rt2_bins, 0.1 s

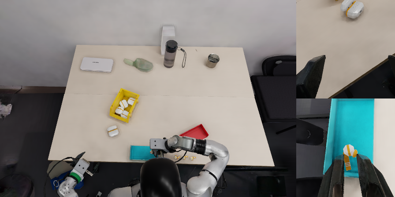R 192 1 54, -9 64 -76, 99 -2 -14, 16. L 175 315 73, 75 -40 -53, -58 -78 -22, 82. Camera 49 33 998, 43 -2 -90, -6 -100 -1

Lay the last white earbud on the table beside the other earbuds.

0 128 109 127 128 128 115 255 128 128 128 128 128 128 0
